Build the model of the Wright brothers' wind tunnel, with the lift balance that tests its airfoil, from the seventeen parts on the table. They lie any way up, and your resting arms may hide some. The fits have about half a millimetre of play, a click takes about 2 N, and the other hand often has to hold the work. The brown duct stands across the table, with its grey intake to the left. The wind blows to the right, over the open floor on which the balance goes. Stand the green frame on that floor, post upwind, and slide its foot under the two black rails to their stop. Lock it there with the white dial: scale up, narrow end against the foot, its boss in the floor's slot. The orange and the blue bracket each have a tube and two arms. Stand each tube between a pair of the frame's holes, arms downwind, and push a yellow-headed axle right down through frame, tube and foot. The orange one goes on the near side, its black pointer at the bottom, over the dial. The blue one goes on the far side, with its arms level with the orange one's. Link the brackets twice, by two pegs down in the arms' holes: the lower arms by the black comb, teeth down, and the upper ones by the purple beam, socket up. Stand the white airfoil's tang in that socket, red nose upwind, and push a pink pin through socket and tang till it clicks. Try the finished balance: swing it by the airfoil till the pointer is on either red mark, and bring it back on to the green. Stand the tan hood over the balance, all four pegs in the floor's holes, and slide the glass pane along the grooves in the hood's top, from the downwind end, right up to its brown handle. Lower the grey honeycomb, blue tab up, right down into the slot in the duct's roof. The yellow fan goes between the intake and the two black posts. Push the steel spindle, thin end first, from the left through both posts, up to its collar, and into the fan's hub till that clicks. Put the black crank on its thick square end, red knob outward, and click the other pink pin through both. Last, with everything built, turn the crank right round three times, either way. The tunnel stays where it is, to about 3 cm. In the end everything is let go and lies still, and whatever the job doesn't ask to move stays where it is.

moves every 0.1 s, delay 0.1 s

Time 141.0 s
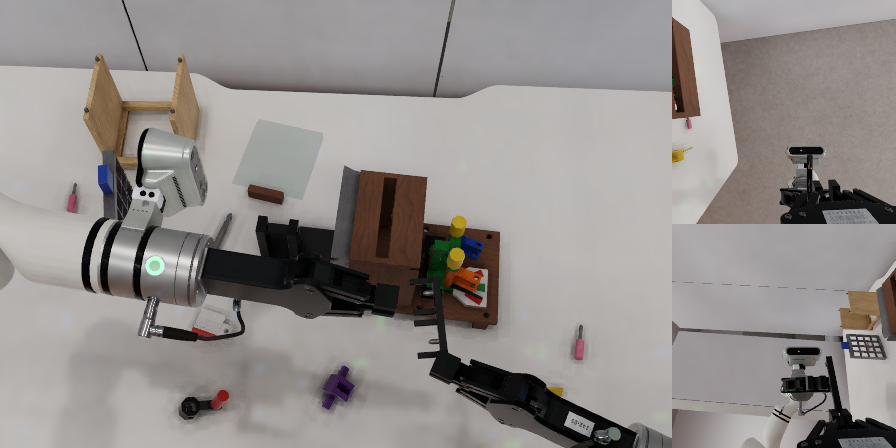C563 R520632288412507547513599509006e607606204 L510625300599507486506401490012e422599262

R517528498500507482495 L467509508512494512500
R516527501499506482495 L468511508512494514500
R516525504499506482495 L468512508512495515500
R515525506499506481495 L469512508513495515500
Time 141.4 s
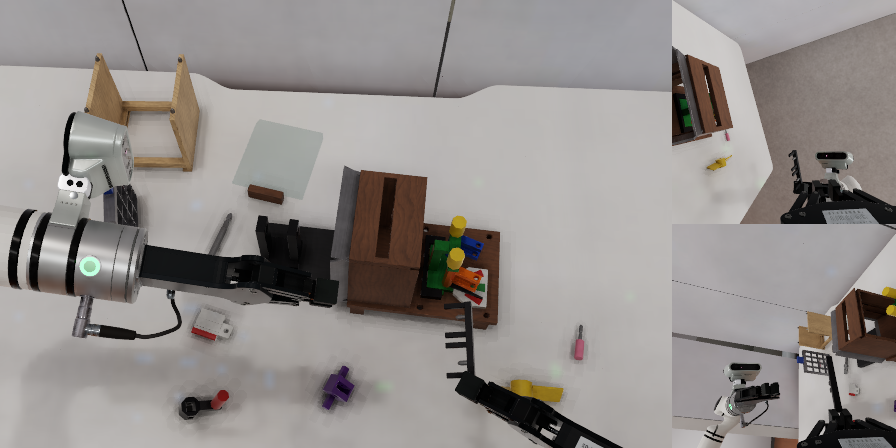C563 R527643290422529556539592507006e612599200 L498629302596527496525407474012e411593255

R515524508499505481495 L469512507513496515500
R516522511500504481495 L469514506512496515500
R517522513500504480495 L470513507512497515500
R519520517501502478495 L470513507511497515500
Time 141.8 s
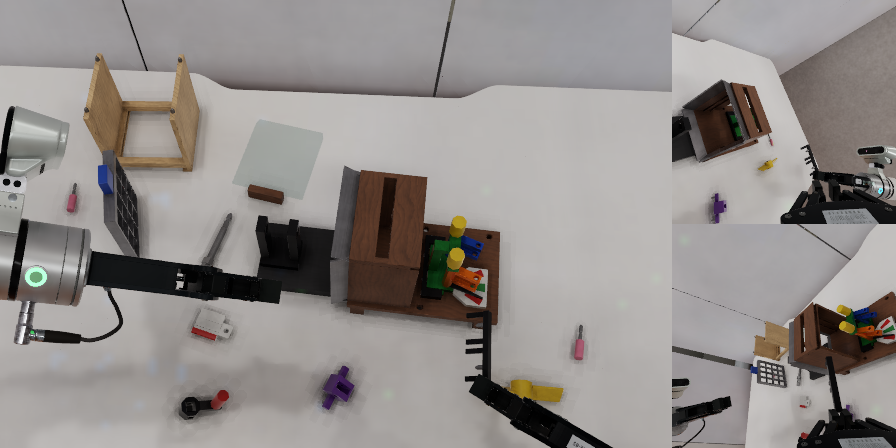C563 R532654292437549560561579500006e622592215 L486634304588547507546420460012e403587247

R521521522500503478495 L470513507511498516500
R514520521498503481495e492504550 L470514506511498516500
R508520518496503483495e485511539 L470513507512499516500
R507521517495504484495 L470514506511499517500
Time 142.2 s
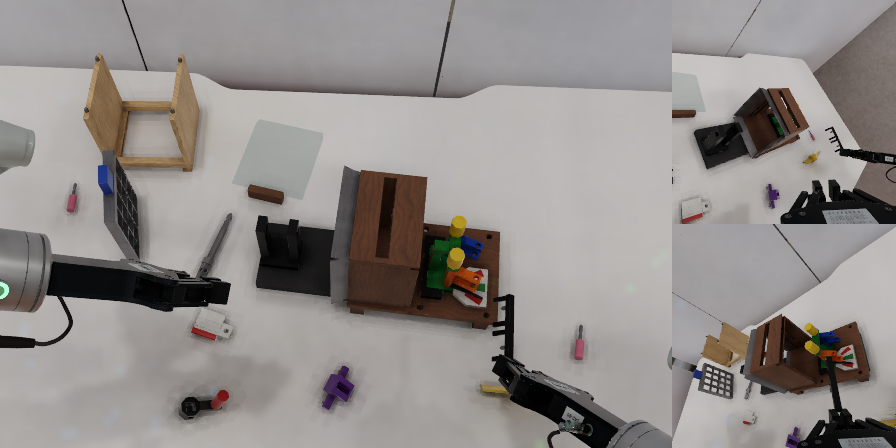C563 R541664301459567562583555496006e623589243 L475640307575564518563440450012e398579242

R505519518495502483495 L471513506510499517500e490477491
R504519520495501483495e472514536 L471513506510500517500
R503517522495501483495e468516531 L471512507510501517500
R501519519494503484495 L472512506509501517500
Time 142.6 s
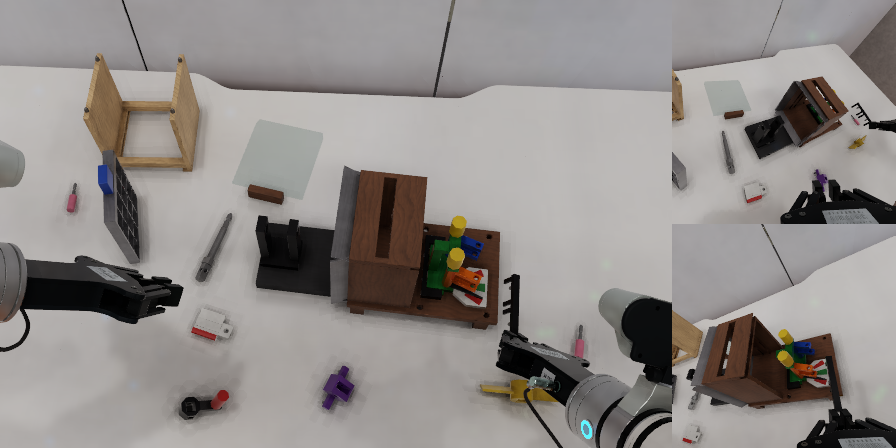C563 R545673310481579558595530490006e613593258 L463645309557577528575465444012e395572238

R497510512497501490495 L483507503505501510500
R494506512497500492495 L486505504504501509500
R499509514495500490495e474505518 L484506504505501510500
R496507516496500491495e474505516 L486504505506502510500
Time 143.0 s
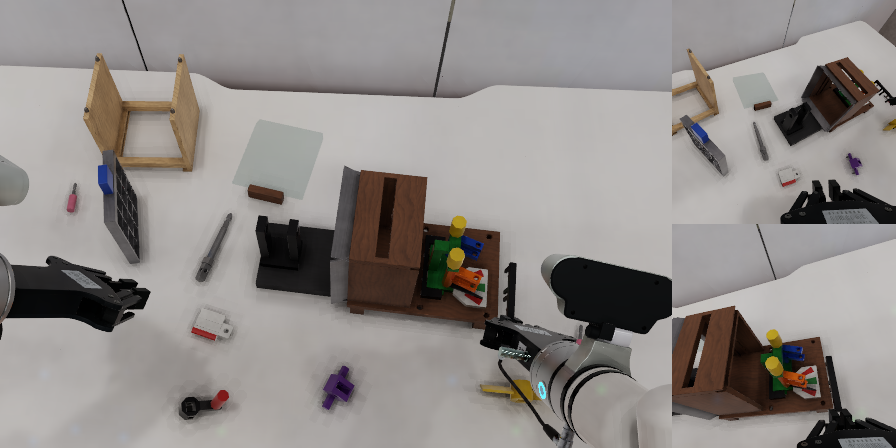C563 R545677316495584554598513488006e602595267 L456649310544584532578481441012e394568238

R496506507497501494495 L491503503503500507500
R494503505498500496495 L493502503503501506500
R494502505498500497495 L493501504503502505500
R495502505499500497495 L494502502502501505500
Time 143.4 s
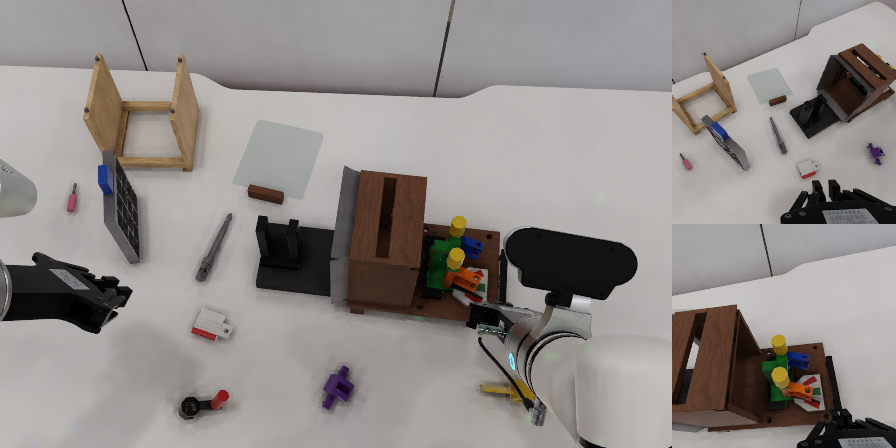C563 R544678319502586552599506486006e594596272 L451651311537586535579491440012e394566238

R495502504499500497495 L495502502502501505500
R495502503 L496501502502502504500
R494501504499500498495 L495501502502501504500
R495502503498500497495 L495502501502501504500
